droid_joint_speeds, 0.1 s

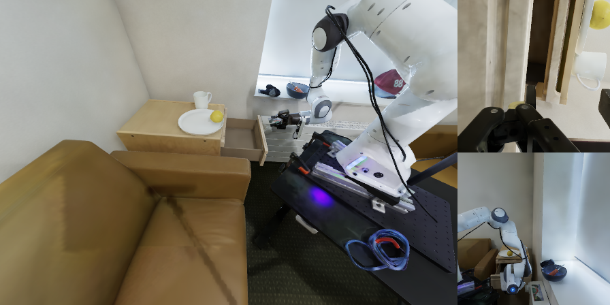R joints -12 66 -30 -121 109 74 -89, 460 -117 185, 68 70 -19, 9 18 98, 60. Camera 95 635 674, 49 -50 -72, -67 -74 6

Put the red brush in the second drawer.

[0.41, -0.87, -0.36, -0.46, -0.26, 0.74, 0.26, 0.33]
